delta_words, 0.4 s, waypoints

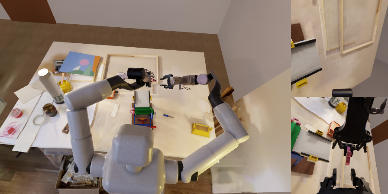R 132 856 710, -83 48 30, -6 -61 79, 31. L 56 870 734, 31 80 51, 2 -55 84, 10. Camera 1152, 2 82 57, 100 -3 0

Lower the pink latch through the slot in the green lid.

R right 3 up 6 away 11 tipnear 5 cw 3 tipleft 3 open 1 L right 0 close 10
